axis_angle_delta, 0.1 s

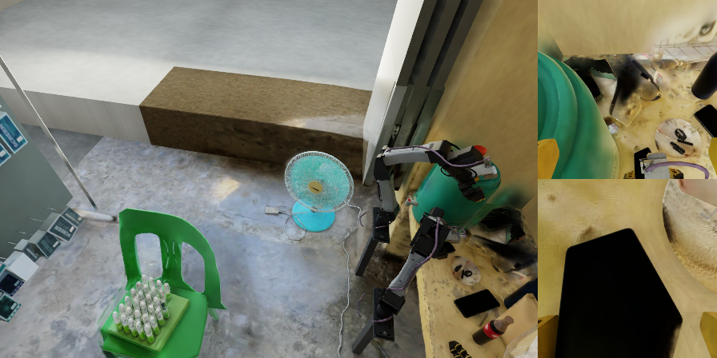R 267 131 26, 62 3 -79, 7 -100 2, 90. L 272 178 404, 83 1 -56, 0 -100 -2, 94. Camera -363 -806 1328, -15 67 -73, 98 22 0

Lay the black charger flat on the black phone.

right position: 0.6 0.6 -0.4; rotation: 0.86 -0.26 -0.44 2.4; gripper: 9.0
left position: 0.0 0.0 0.0
